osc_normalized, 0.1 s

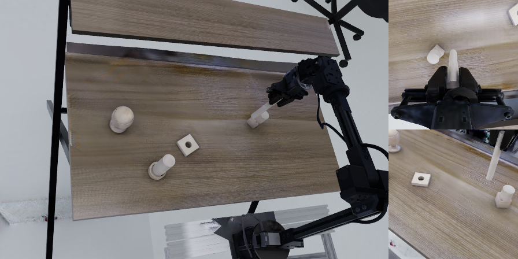R 317 -63 177, 1 0 -100, 19 98 0, 14. Camera 15 501 779, 32 -45 -83, -19 -89 41

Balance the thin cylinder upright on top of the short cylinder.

[0.024, -0.075, -0.010, -0.005, -0.013, -0.053, 1.00]
